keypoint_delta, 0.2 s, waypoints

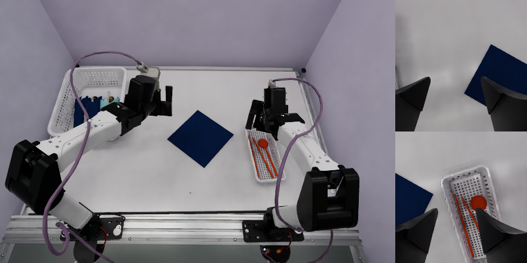R 240 749 494, 5 75 66, 98 10 -19, 62. L -135 688 542, 17 53 83, 99 -7 -16, 86. Camera 869, 1 85 52, 100 -1 0

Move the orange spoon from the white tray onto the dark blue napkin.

R529500467505525466477506498 L464485499499495502499496502
